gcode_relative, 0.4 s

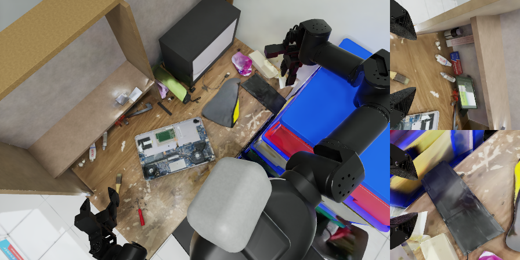R 274 -628 126, -22 8 -97, 80 -55 -22, 56. L 412 306 177, 81 -18 -56, -23 -97 -2, 79. Camera 152 40 1092, 22 -19 -96, -66 -75 0

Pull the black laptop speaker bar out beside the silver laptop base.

T1 G91 G1 X-3.6 Y-3.1 Z-10.6 A0.1 B1.7 C1.1 S54.2
T2 G91 G1 X13.5 Y-14.7 Z-13.0 A0.0 B0.0 C0.1 S78.2
